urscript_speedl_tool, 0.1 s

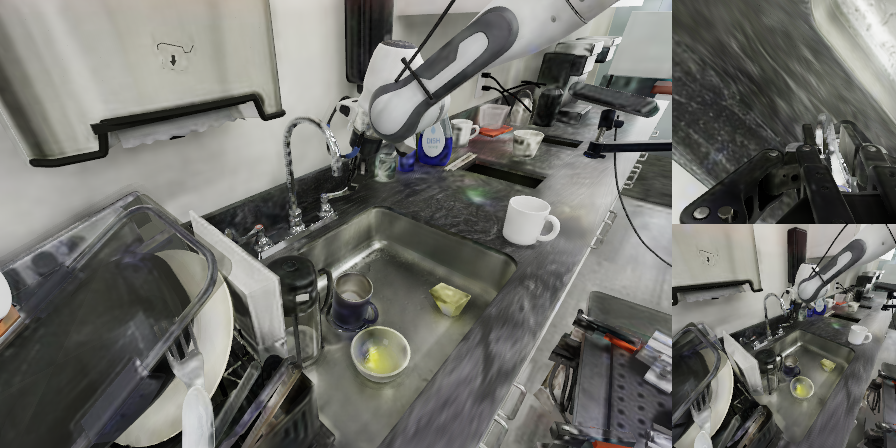R 28 365 776, -25 94 23, 1 24 -97, 24. Camera 453, -2 53 85, 100 4 0

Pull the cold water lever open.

speedl(in_tool([0.006, 0.075, -0.015, -0.11, -0.08, 0.66]), a=5)
rq_move(185)
